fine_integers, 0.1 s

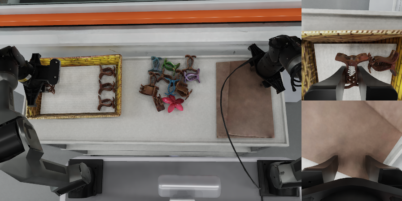R 310 -270 -60, 4 2 -100, 90 44 4, 51. L 288 418 -13, 0 1 -100, 100 -1 0, 19. Camera 3 0 846, 25 8 -96, -2 -100 -9
30980,-26958,-5952,16469,26473,567,5091,28842,41809,-1344,-22230,-22059,-84,1891

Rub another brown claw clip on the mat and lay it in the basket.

29960,-27120,-5951,16292,26905,172,4980,29410,41796,-1240,-22362,-22131,33,0
